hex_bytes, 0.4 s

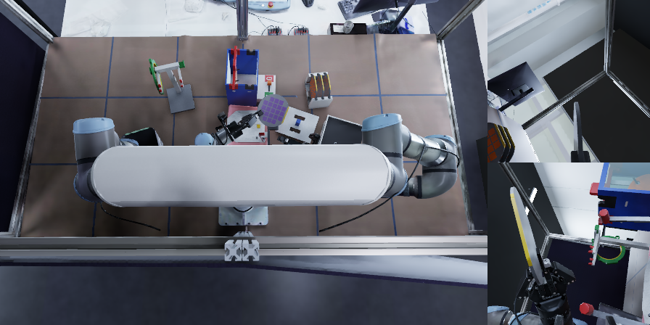R 168 1391 421, -89 -22 39, -13 96 24, 43. L 62 1272 507, 83 -15 53, 18 -83 -52, 5. Camera 1607, -1 98 21, 100 1 0

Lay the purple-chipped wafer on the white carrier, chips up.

80A7F480180A8017E5856800800800800800800FFB
